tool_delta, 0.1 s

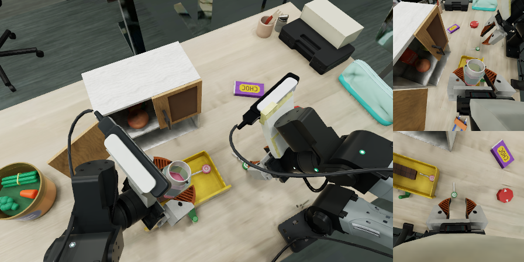R 169 584 224, -31 89 34, 72 -2 69, 52. L -45 531 153, 56 61 56, 66 8 -74, 63. Camera 659, 0 89 46, 100 0 0

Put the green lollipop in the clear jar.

R500481517504509497498 L500500500500500500485
